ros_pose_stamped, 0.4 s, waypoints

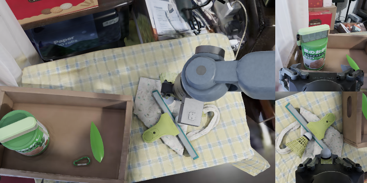R 434 -77 112, 19 12 -97, 36 91 19, 27. L 304 328 143, 79 -22 -58, -27 -96 1, 103. Camera 172 68 1098, 29 -6 -96, -22 -98 0
right_pose: {position: {x: 0.4345, y: -0.0769, z: 0.1124}, orientation: {x: 0.193, y: 0.975, z: 0.080, w: 0.080}}
right_gripper: {position: 0.0265}
left_pose: {position: {x: 0.3041, y: 0.3282, z: 0.1426}, orientation: {x: 0.880, y: -0.117, z: 0.456, w: 0.065}}
left_gripper: {position: 0.1032}

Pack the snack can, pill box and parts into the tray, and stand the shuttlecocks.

right_pose: {position: {x: 0.4652, y: -0.0891, z: 0.1064}, orientation: {x: 0.352, y: 0.907, z: 0.227, w: 0.041}}
right_gripper: {position: 0.0163}
